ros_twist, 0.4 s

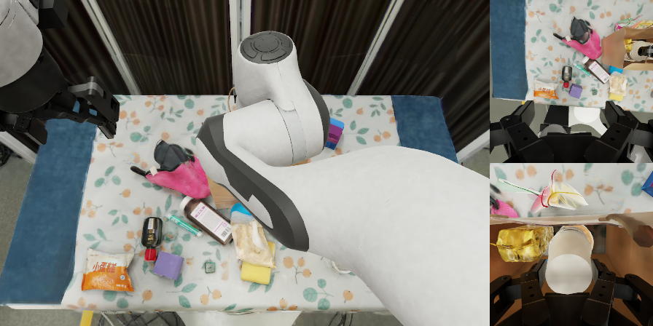R 507 -29 194, -2 0 -100, 15 -99 0, 54. L 404 221 464, 0 -1 -100, 14 -99 0, 85. Camera 200 -25 860, 40 4 -92, 6 -100 -2

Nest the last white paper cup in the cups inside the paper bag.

right_twist: {linear: {x: -0.001, y: 0.000, z: -0.020}, angular: {x: 0.00, y: 0.00, z: 0.00}}
right_gripper: {position: 0.054}
left_twist: {linear: {x: 0.000, y: 0.000, z: 0.000}, angular: {x: 0.00, y: 0.00, z: 0.00}}
left_gripper: {position: 0.085}
